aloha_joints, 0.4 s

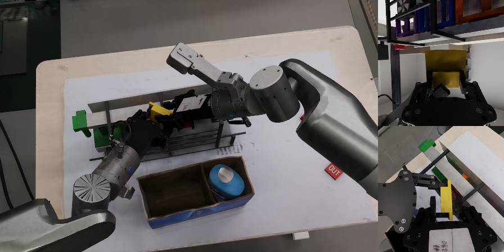R joints 73 42 -74 -91 83 48 15, 501 -10 266, 25 73 -64, 81 -52 -27, 31. L joints -71 44 86 -116 87 -21 -41, 495 8 252, 72 -47 -52, 55 84 0, 39. Camera 175 -16 1030, 35 -5 -93, -13 -99 0
[-1.231, 0.771, 1.505, -2.026, 1.526, -0.374, -0.722, 0.56, 1.274, 0.741, -1.289, -1.583, 1.446, 0.841, 0.263, 0.45]

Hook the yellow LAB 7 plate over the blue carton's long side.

[-1.231, 0.771, 1.506, -2.026, 1.525, -0.374, -0.722, 0.00, 1.267, 0.714, -1.299, -1.563, 1.437, 0.834, 0.251, 0.38]
